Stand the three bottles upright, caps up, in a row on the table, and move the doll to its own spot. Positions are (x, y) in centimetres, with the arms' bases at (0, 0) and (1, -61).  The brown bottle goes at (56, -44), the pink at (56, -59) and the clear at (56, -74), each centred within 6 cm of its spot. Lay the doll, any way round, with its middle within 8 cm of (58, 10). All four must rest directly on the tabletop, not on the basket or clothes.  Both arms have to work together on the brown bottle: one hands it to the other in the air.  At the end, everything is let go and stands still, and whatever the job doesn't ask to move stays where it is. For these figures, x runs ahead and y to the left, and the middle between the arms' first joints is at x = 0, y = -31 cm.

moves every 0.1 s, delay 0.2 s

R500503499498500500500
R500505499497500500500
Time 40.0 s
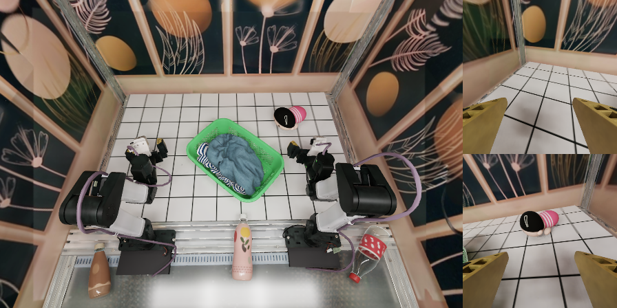C560 R579690372495523597599516502093 L413685367470516594595496531093

R500506497494500501500
R500504497492500501500
R501495503489502505500
R503488511488504508500
R505487527482507514500
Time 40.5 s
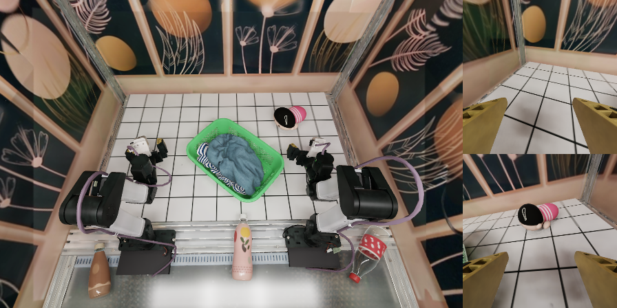C560 R579694370495530595599517500093 L413685367470516594595496531093

R506495535475510518500
R507505538468513522500
R507515536463516523500
R507523531459518524500
R507522525458520523500
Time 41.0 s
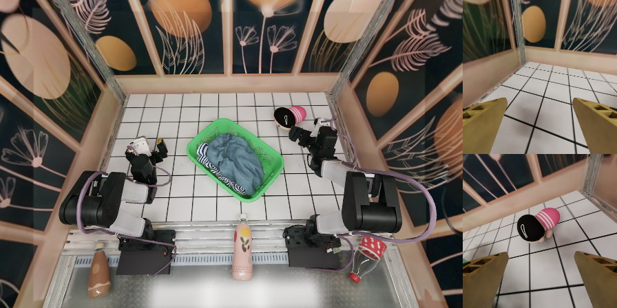C560 R580685385495546588594532489093 L413685367470516594595496531093

R507516521459522522500
R507511518461523521500
R507511513462524520500
R506512508463525519500
R504516504465524517500
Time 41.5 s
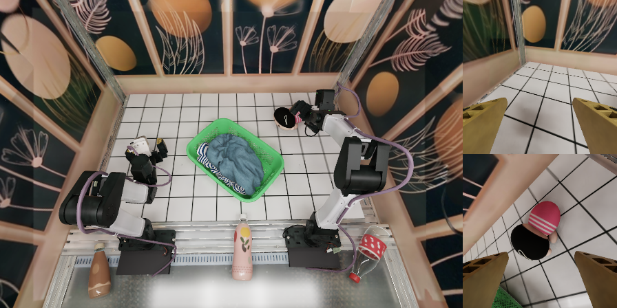C560 R581685404493577564577545455093 L413685367470516594595496531093

R502519501466524515500
R500522500472520512500
R499522500477516510500
R498519495483511507500
R498514494488507505500
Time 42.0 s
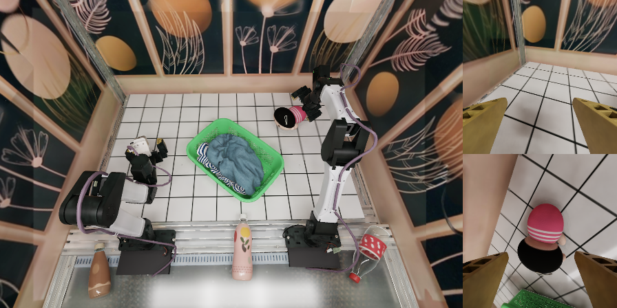C560 R581687416492591541554538425093 L413685367470516594595496531093

R498509491491504503500
R498506492493503502500
R499505494495502502500
R499506494495501502500
R499507494495501501500
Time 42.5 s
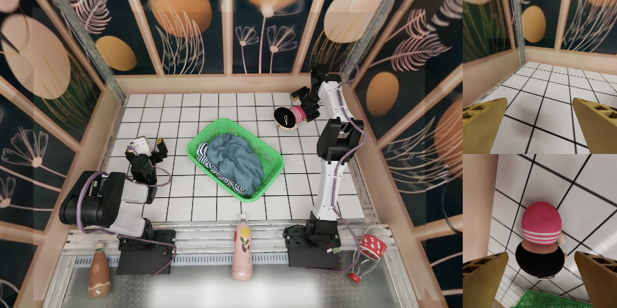C560 R581689416491594533548533419093 L413685367470516594595496531093

R499507495495501501500
R499506496496501501500
R499504497
R499501497
hold
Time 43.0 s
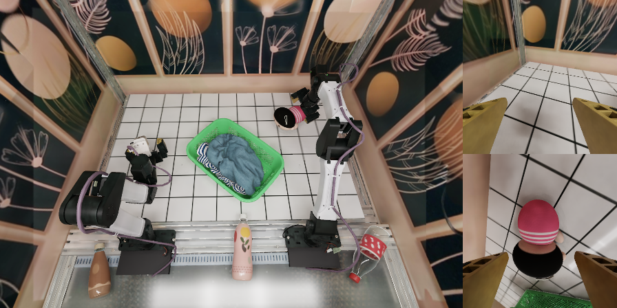C560 R581691415491595530547531417093 L413685367470516594595496531093

hold
R499498501
R500498501
R500498501
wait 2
R500498505503500500500
R500498509504500500500
R499502514507500500500
R499507520510500500500
R497520517507500500500
R496529511502501500500
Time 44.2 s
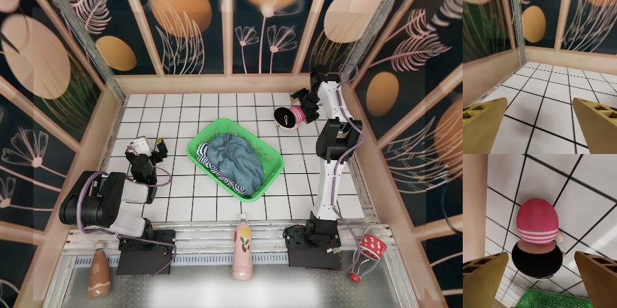C560 R581691416491595531546531417093 L413685367470516594595496531093

R496530512500501500500
R496536514498500500500
R495538516
R494532517499499500500
R494518514
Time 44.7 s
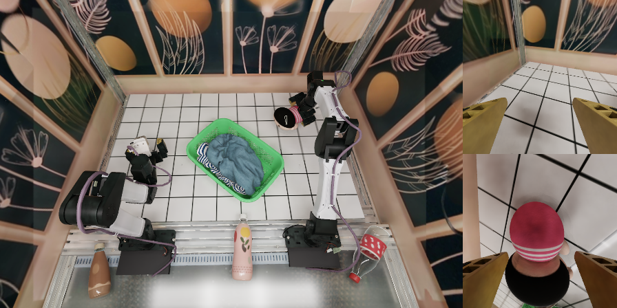C560 R581702419490595530545531416093 L413685367470516594595496531093

R495512510
R497508504
R497505502
R497505500
R497505500
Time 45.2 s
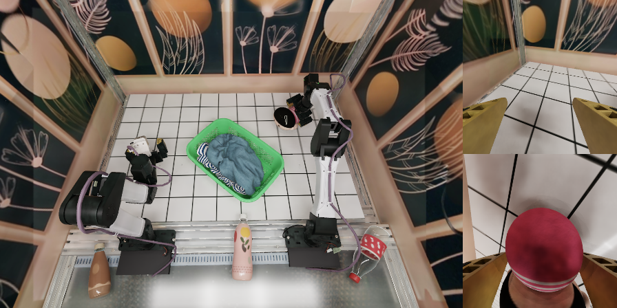C560 R580707423489595531545532417093 L413685367470516594595496531093

R497506499
R497506499
R497506499
R497506499
R498505500
R500504500
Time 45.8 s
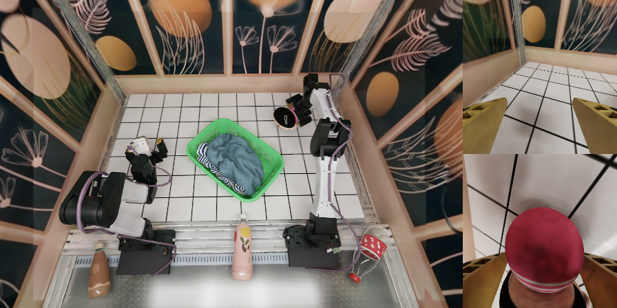C560 R580707424489595530545532417093 L413685367470516594595496531093

R501503500
hold
hold
hold
hold
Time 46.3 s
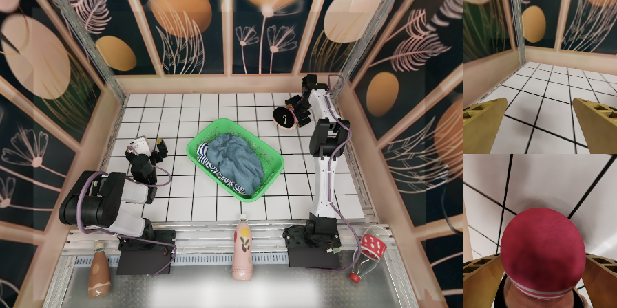C560 R579709423489595529545531417093 L413685367470516594595496531093

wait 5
R501499500500500500460
R500499500500500500460
R500499500500500500460
R500499500500500500460
R500499501500500500460
hold
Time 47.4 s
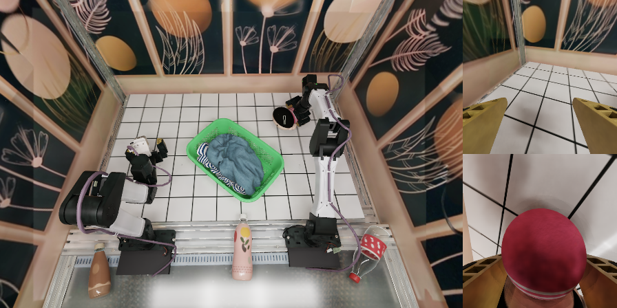C560 R579709423489595529545531417082 L413685367470516594595496531093

R500495502502500500490
R500492502503500500490
R500478501506499500490
R500465500510499500490
R497446501515494499490
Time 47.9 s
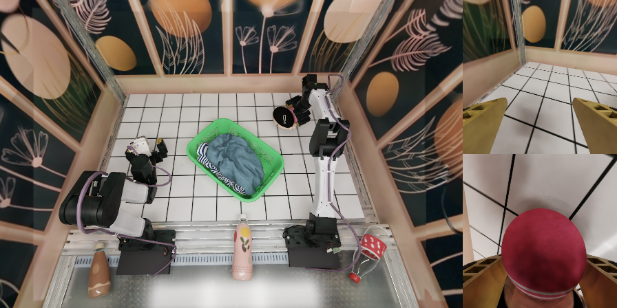C560 R579709424489595530545532417082 L413685367470516594595496531093

R494429503520490498490
R485419512528479494490
R477416517534470492490
R466423518536462489490
R460431517537458487490
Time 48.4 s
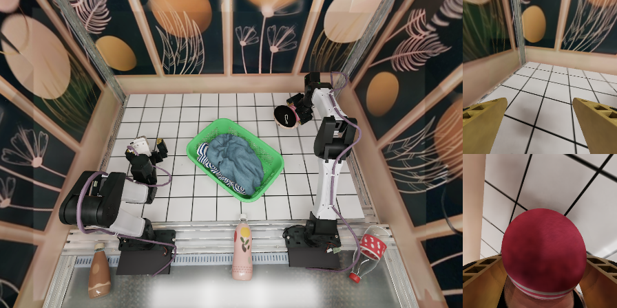C560 R578699421489592538553537424082 L413685367470516594595496531093

R456437514538456486490 L503506500497502499500
R455437512539455485490 L505512500495503498500
R455432510542455484490 L513527499487508494500
R455426509545456484490 L520540499480513490500
R454423506548457484490 L525537504476518484500
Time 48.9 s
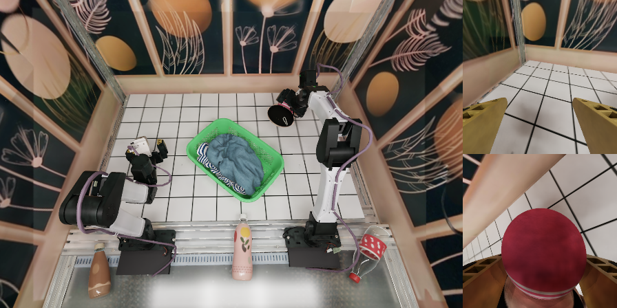C560 R565688422480581555585542469082 L413687367470519594595496531093

R454422503549458484490 L526525510476520479500
R454422500551459484490 L527499516480520475500
R454422496552460483490 L529485515481520473500
R455421491554461484490 L537479507479522473500
R455420486556462484490 L543478498476523473500
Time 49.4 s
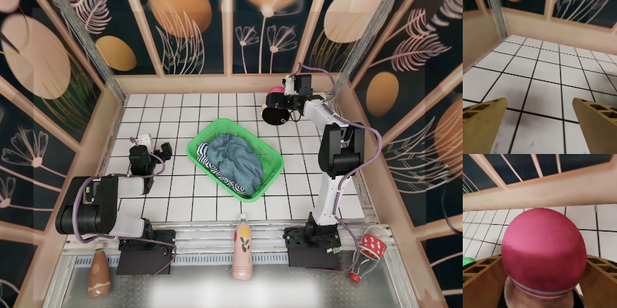C560 R551679421463563568593526527082 L419695371493545589598485516093

R456419481557463484490 L553477487472526472500
R456419476558464484490 L558475479470527472500
R456419471560465485490 L562467470468527471500
R456421465560465485490 L566463463466528470500
R457425459561467486490 L567458457463528469500
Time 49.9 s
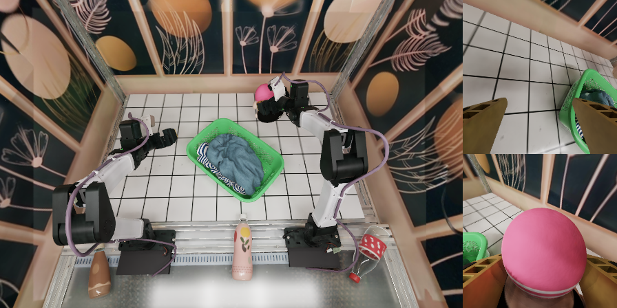C560 R537669417443540572574487566082 L433682375530561573591459497093

R457428453561467486490 L568456452461528468500
R457432447562468487490 L565449449460527467500
R457435442563469487490 L562440447460525466500
R456441436563470488490 L558436455465524468500
R456445432563471489490 L555435461469523470500
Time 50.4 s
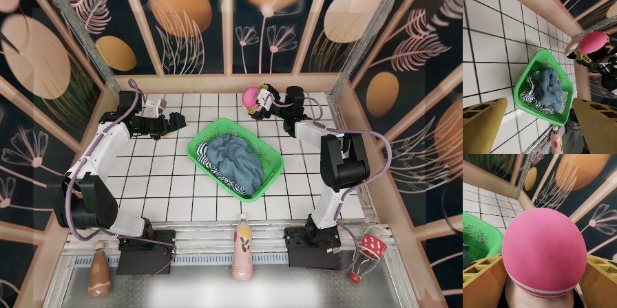C560 R522660406423517561541441569082 L454661368568563537571430490093

R457450428562472491490 L548447474477520476500
R459455426561473493490 L542458484484517481500
R467461431553476497490 L529473488489512487500
R474465437545479499490 L520482491493508490500
R485467452534485501490 L511488490494505493500
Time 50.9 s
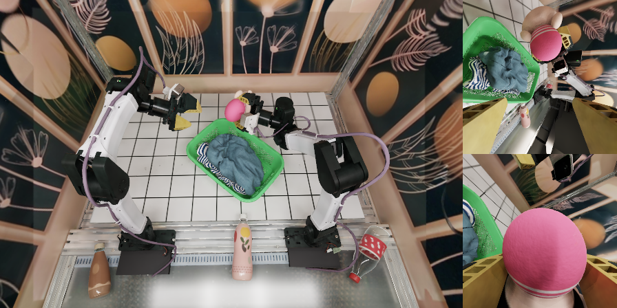C560 R503656386407503536511408537082 L473641364587549506549413493093

R493468463527490503490 L507491491494504494500
R500468473521493504490 L506492492495504494500
R503470479517495504490 L506493492495503494500
R504470481515496504490 L506494493495503494500
R504471481514496504490 L506494493496503494500
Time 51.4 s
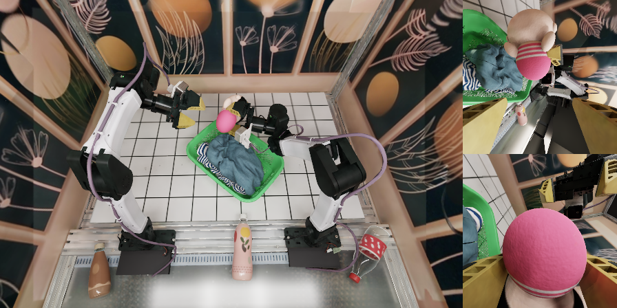C560 R497655376403499524505401516082 L475639364588547502547412493093

R504471482513496504490 L505495494496503495500
R504471481513496504490 L504496496497502497500
R503473484512496504490 L502497497
R502480489509497503490 L501498498
R501491495505499501490
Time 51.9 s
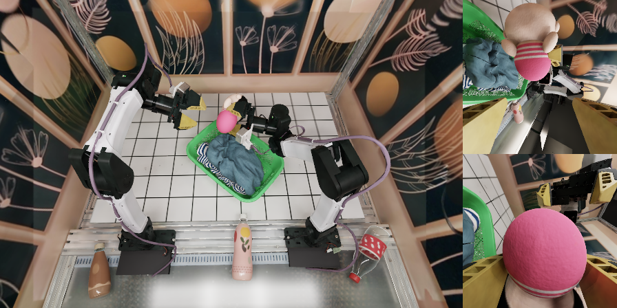C560 R497651373402496522506401510082 L476638362591542498542410496093

hold
R500504501
R500503502
R500502502
R500502501
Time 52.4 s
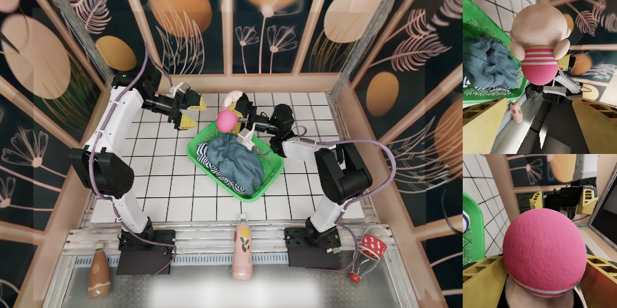C560 R497646371402492519508400502082 L477638362591542498542409496093

R500502501
R500502501
R500502501
hold
R500502501
L500499504501499500500
L500499507502498500500
L503498516504495500500
L506497526506492500500
L515500525507492500500
L522504520506491500500
